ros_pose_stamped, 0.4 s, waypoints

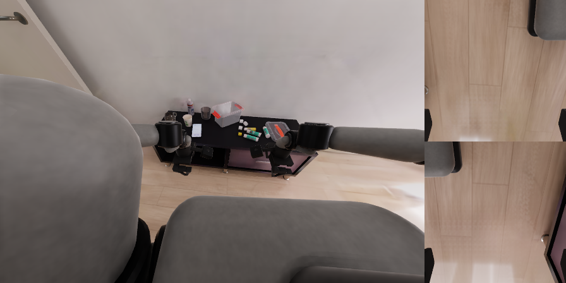R 352 -184 187, 2 -1 -100, 100 -2 2, 90. L 347 176 181, 1 0 -100, -100 1 -1, 89. Base. Camera 61 60 623, 70 2 -72, 4 -100 0
right_pose: {position: {x: 0.3520, y: -0.1841, z: 0.1869}, orientation: {x: 0.713, y: 0.701, z: 0.006, w: 0.010}}
right_gripper: {position: 0.0896}
left_pose: {position: {x: 0.3467, y: 0.1763, z: 0.1807}, orientation: {x: -0.703, y: 0.711, z: -0.004, w: 0.002}}
left_gripper: {position: 0.0892}
base: {forward: 0.0000, left: 0.0000, turn_left: 0.000}

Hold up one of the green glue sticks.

right_gripper: {position: 0.0894}
left_gripper: {position: 0.0889}
base: {forward: 0.0201, left: 0.0002, turn_left: -0.007}
